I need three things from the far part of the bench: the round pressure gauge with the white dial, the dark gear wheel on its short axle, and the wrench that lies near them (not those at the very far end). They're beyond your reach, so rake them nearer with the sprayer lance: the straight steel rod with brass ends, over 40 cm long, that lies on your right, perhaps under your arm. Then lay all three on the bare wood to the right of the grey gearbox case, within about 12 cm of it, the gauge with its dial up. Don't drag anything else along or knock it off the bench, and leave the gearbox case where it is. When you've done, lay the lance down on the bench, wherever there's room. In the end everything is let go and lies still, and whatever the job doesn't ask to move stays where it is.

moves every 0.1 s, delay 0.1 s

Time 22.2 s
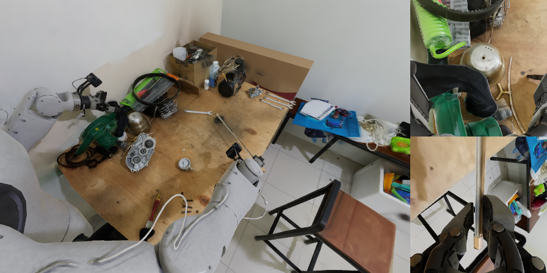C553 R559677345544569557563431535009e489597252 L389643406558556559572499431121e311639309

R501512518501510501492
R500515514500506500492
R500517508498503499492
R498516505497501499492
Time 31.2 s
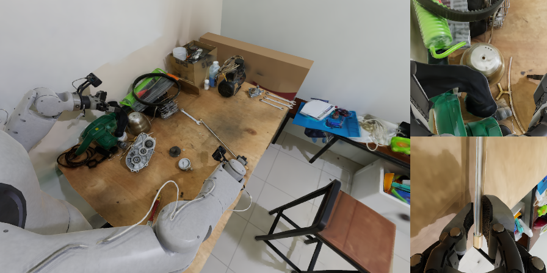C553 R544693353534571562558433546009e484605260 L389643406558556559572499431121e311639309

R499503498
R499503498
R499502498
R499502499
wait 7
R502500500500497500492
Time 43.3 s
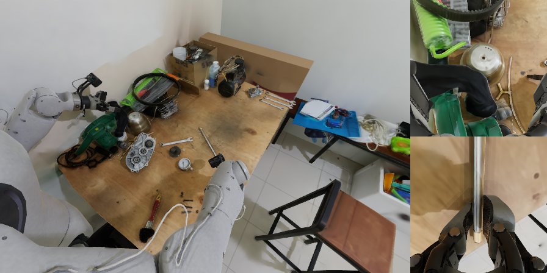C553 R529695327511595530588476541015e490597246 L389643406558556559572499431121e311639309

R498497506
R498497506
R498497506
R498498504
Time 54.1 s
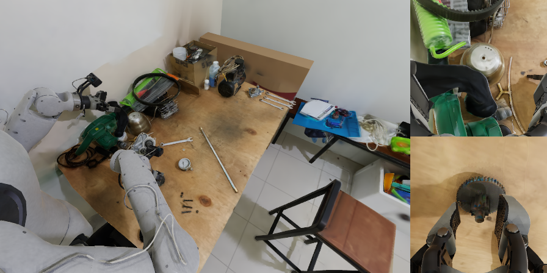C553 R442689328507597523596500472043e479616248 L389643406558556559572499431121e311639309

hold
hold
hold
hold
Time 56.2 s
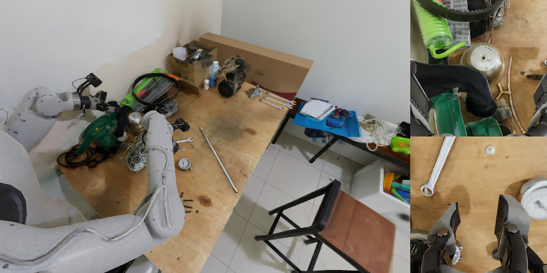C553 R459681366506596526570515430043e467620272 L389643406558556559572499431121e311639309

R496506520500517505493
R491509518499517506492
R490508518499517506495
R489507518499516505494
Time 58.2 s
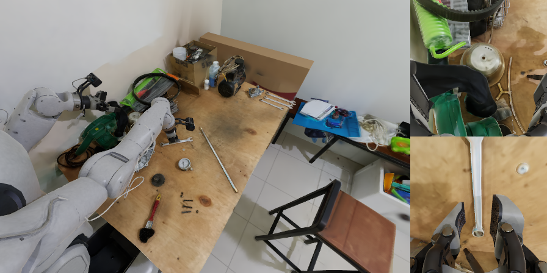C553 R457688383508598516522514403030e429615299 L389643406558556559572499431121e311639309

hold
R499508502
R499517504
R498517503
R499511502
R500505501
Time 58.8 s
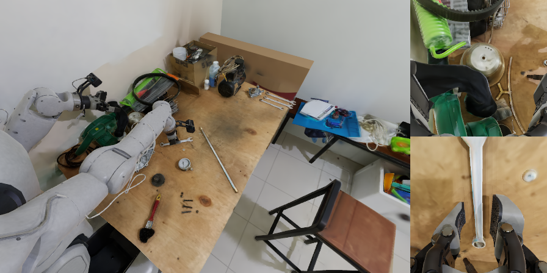C553 R457694384508598516522514403030e430612301 L389643406558556559572499431121e311639309

R500503500
R501501500501499500471
R501500500501499500471
R502501500500500500484
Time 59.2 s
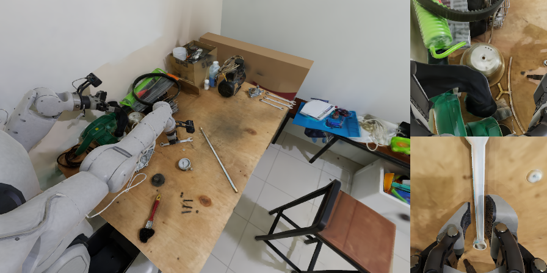C553 R457695384507598517522515404013e431611302 L389643406558556559572499431121e311639309

R502501500500500500492
R501501499500500500492
R501501499500500500492
R501496498
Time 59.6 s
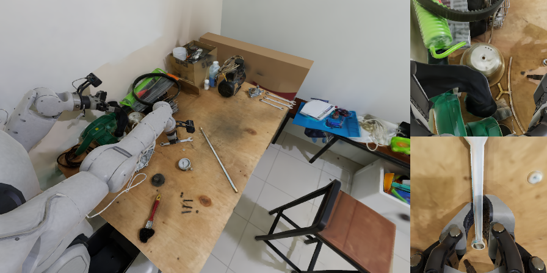C553 R457694384507598517522515404010e431611301 L389643406558556559572499431121e311639309

R502491497
R503482497
R504474496
R504483499
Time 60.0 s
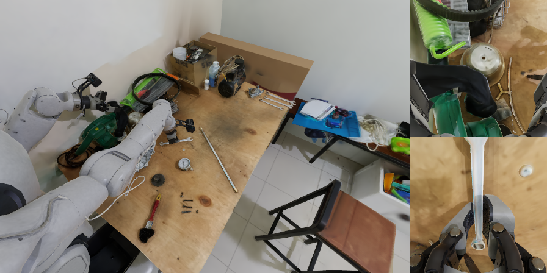C553 R457690382506599516522514404010e430614299 L389643406558556559572499431121e311639309

R503494501
hold
hold
R501498501
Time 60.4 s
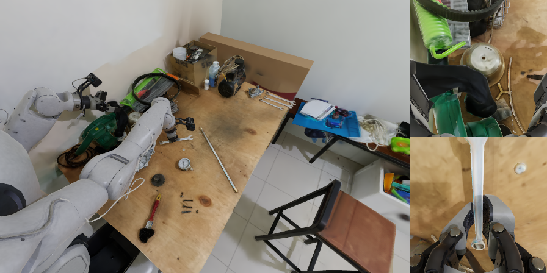C553 R458687382507598516522514404010e429617298 L389643406558556559572499431121e311639309

R501498501
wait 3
R502499497500492500492
R504499494500485500492
R508500490500483499492
R508500490500482499492
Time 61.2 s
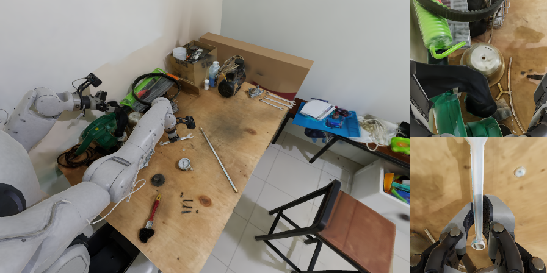C553 R458686381504598518536515408010e431618296 L389643406558556559572499431121e311639309

R508500490500482499492
R507500490500483499492
R503501486500484500492
R498501483499484500492
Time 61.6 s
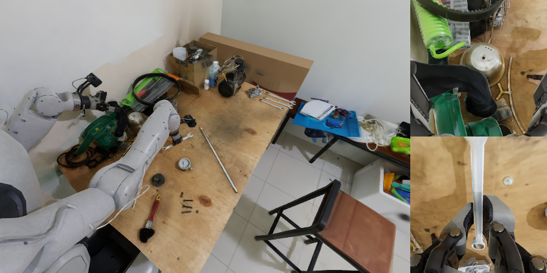C553 R461686377500598519559515421010e435622291 L389643406558556559572499431121e311639309

R490502476499487500492
R482503472500489500492
R484504476500492500492
R492508468498491496492e543506465
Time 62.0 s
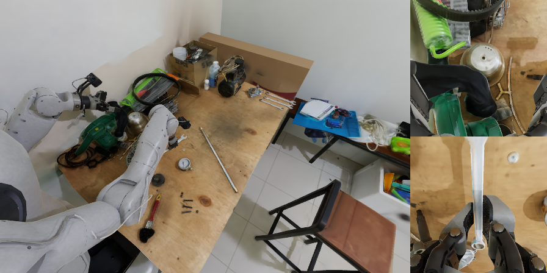C553 R454685370494598519571518432010e441629282 L389643406558556559572499431121e311639309

R488506468499492497492
R484504469499492498492
R481506471499493499492
R483508475500495499492
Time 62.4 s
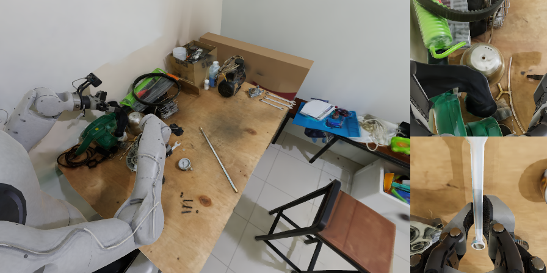C553 R448686358495598518579515440010e453631270 L389643406558556559572499431121e311639309

R483508479500496500492
R489505486
R492506490e508499492
R493508492e508498493
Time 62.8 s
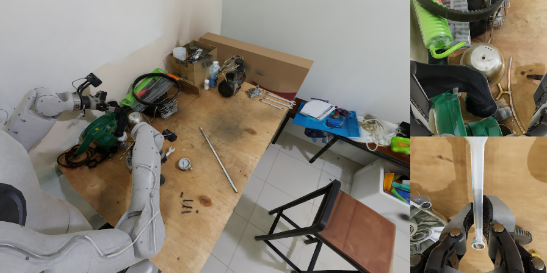C553 R442689351494598518581515444010e454633263 L389643406558556559572499431121e311639309

R495508492499498499492
R495506494
R495506495
R497504497
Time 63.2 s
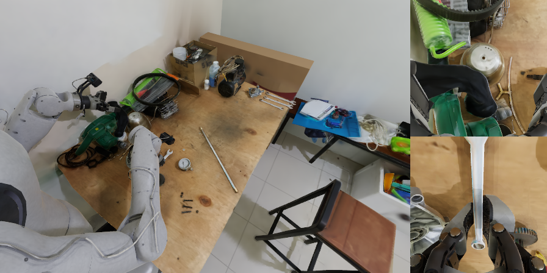C553 R440691348495598517582514445010e456633261 L389643406558556559572499431121e311639309

R498504498e506498498
R498505498e506497498
R500506498
R499506498
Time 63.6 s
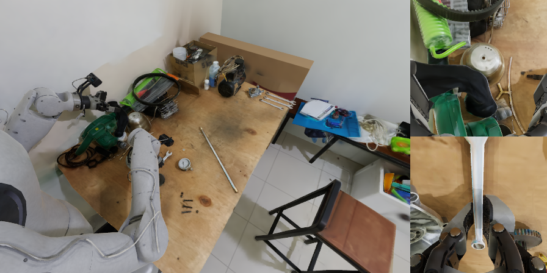C553 R439693348495598517582514445010e457633260 L389643406558556559572499431121e311639309

R498504499500500501514
R498502499500500501512
R500501500500500500509
hold
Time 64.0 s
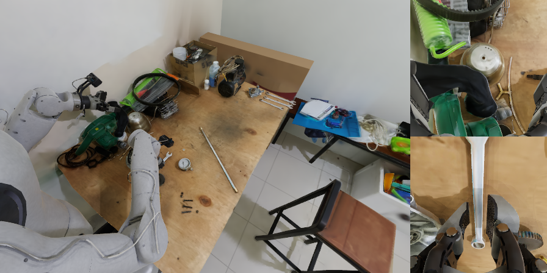C553 R439694347495598517582514445020e457633260 L389643406558556559572499431121e311639309

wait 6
R503485499501498500500
R507469498501497500500
R515470499503493498513
R519479500504490496513
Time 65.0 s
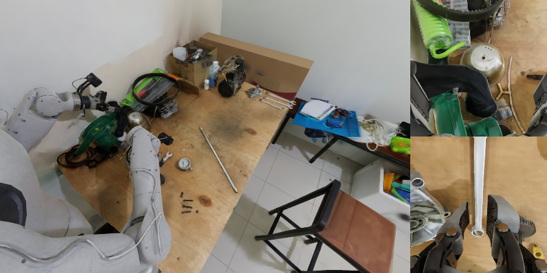C553 R440688347494598518584515448023e460631259 L389643406558556559572499431121e311639309

R521489498503487496520e525484494
R523492499503486496514e526481493
R528495497503485494520
R525495498504485495514
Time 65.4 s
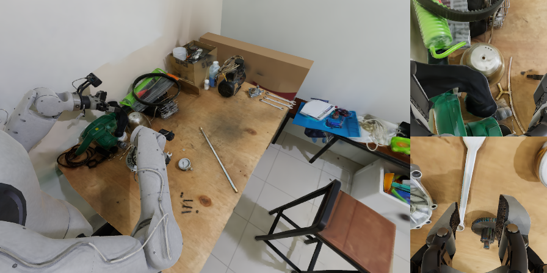C553 R448683346495597522594512467047e468625257 L389643406558556559572499431121e311639309

R523496497504485495520
R523495498504486495514e521481490
R523496498504486496518e522479492
R525497498503485496511
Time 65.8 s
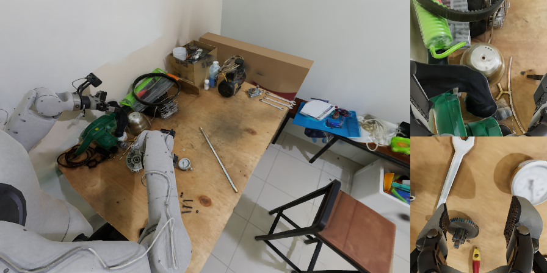C553 R455681346495596527599508490071e474621253 L389643406558556559572499431121e311639309

R523499498502485497509
R521501499502485498500
R521503499502485498506
R521503499502485498500
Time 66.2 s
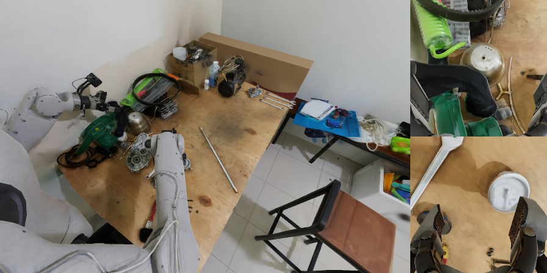C553 R463681346491595529599505515082e479616250 L389643406558556559572499431121e311639309

R513502499501492499500
R512501499501494499500
R511502500502490499500e506491500
R514502499501491499500e507491500
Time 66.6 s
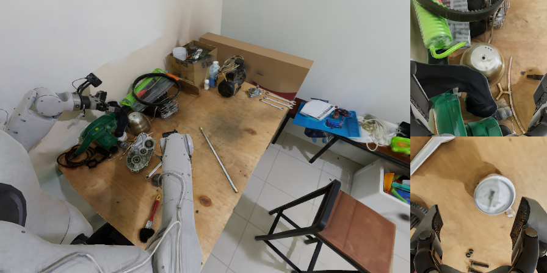C553 R468682347487594530595503531085e480614250 L389643406558556559572499431121e311639309

R510501499500496499500
R507500500500497499507
R507501500501494499507
R509501500501494499500
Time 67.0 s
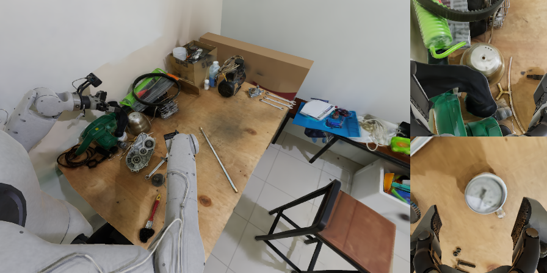C553 R471683347485594530592502539090e482612250 L389643406558556559572499431121e311639309

R510501499501494499500
R509501500501494499500
R507501499
R504500499
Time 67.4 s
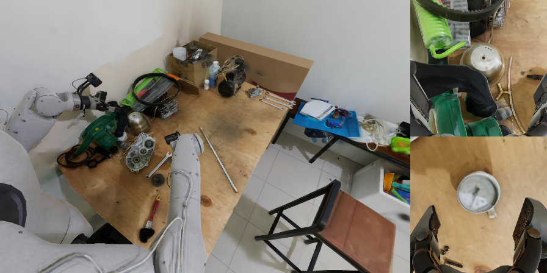C553 R473683347483594530588501547092e482611250 L389643406558556559572499431121e311639309

R502499499
R502499499
hold
hold
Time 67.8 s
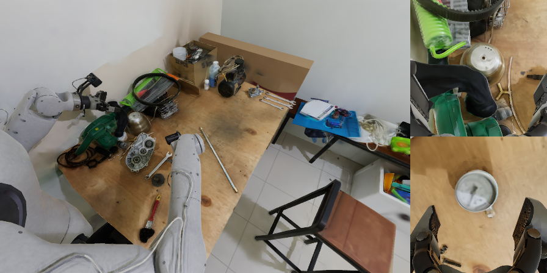C553 R474683347484594530588500547092e483611250 L389643406558556559572499431121e311639309

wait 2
R500506499500494500500
R499511499499488500500
R499516502499493500500
R496516507
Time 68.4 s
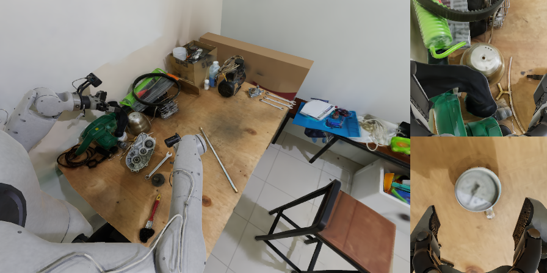C553 R474686346481594528583500555092e482611251 L389643406558556559572499431121e311639309

R495516506
R494515504
R496510503
R497506502
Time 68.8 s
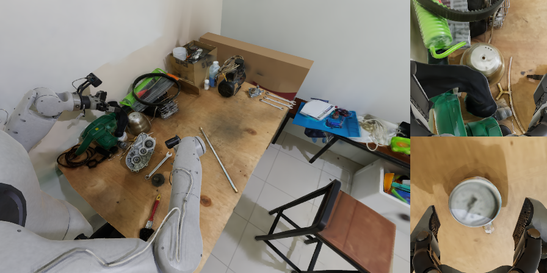C553 R473691348481594528583500556092e481613254 L389643406558556559572499431121e311639309

R498503501500500500460
R498502500500500500460
R498501500500500500460
R499501501500500500460
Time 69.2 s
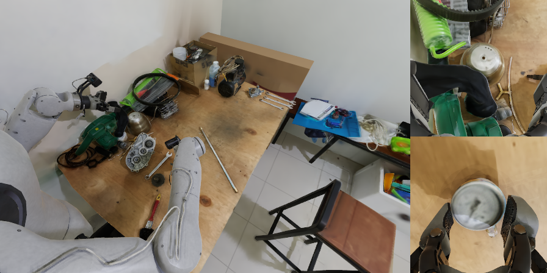C553 R473692348481594528583500556060e480613255 L389643406558556559572499431121e311639309

R499501501500500500460
R499501501500500500460
R498496500
R498492499
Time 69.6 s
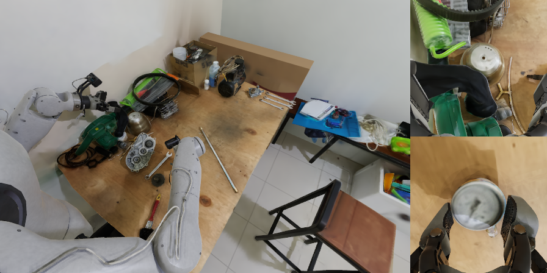C553 R473692349481594528583500556060e480613255 L389643406558556559572499431121e311639309

R497482499
R500474499
R501480502
R502492502
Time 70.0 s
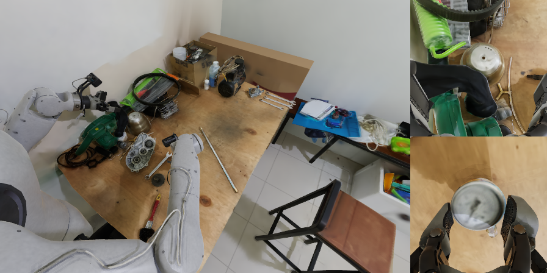C553 R471686348481594527583501556060e481612253 L389643406558556559572499431121e311639309

R502498501
R502498501
R502498501
R502498501
R501498500
R501499500
hold
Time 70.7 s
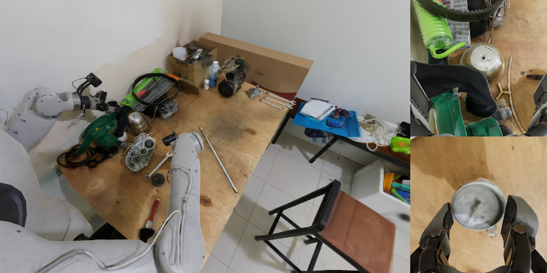C553 R471685348481594527583500556060e482611253 L389643406558556559572499431121e311639309

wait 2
R494500500500507500490
R488501500500514500490
R483502498500515501490
R483502497500515501490
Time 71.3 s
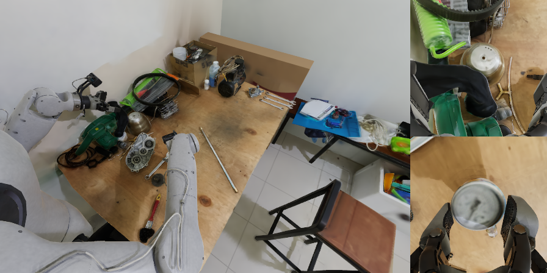C553 R469685348485594530590500544060e481612252 L389643406558556559572499431121e311639309

R483502497500516501490
R483502498500516500490
R482502499500515500490
R481502499501514501490
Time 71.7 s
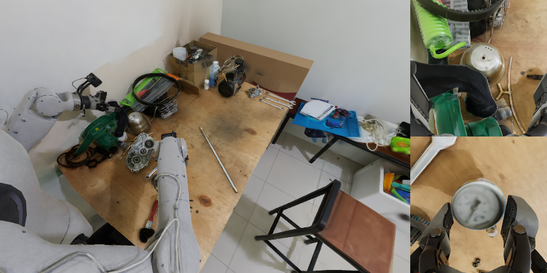C553 R464686348494594533598500520060e479616250 L389643406558556559572499431121e311639309

R481504499500513501490
R481506498500512501490
R485504500500506501490
R488506499500502500490
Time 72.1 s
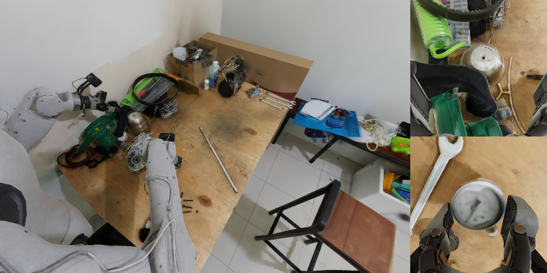C553 R458687347499594534600501501060e476619250 L389643406558556559572499431121e311639309

R492507500500502500490
R490508499500502500490
R492507499
R493508499
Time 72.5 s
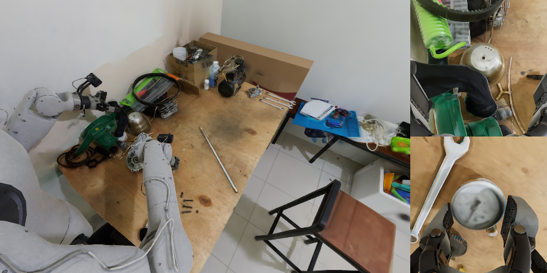C553 R456689347501594534600500497060e475621250 L389643406558556559572499431121e311639309

R494508500
R496508499
R496506499
R497504499500500500521
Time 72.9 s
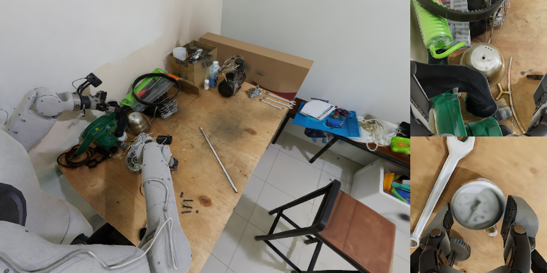C553 R454691347501594534600500497060e474622250 L389643406558556559572499431121e311639309

R498502500500500500521
R498502500500500500517
R498502499
R498501499
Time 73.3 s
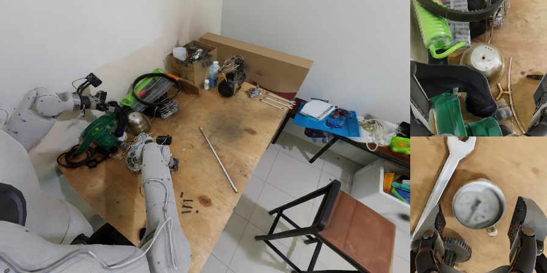C553 R454692347501594535600500496079e474622250 L389643406558556559572499431121e311639309

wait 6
R500486498
R501472497
R505464498501500500506
R508464497501500500506
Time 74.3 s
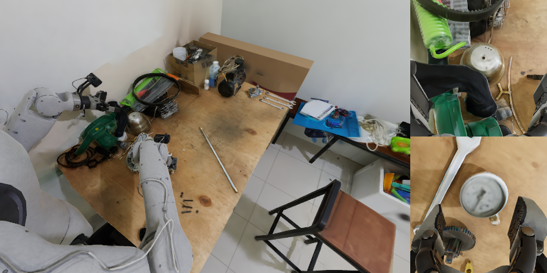C553 R453686346500594534600501497080e475620249 L389643406558556559572499431121e311639309

R510465496500500500516
R511464497500501499513
R512464497501501499519
R511464496502500500513e516478496
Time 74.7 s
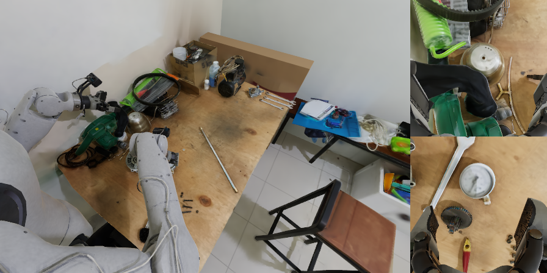C553 R455672343500594533600501497098e479616248 L389643406558556559572499431121e311639309

R509479498501500500508e512483497
R508492500
R503500500
R502500499
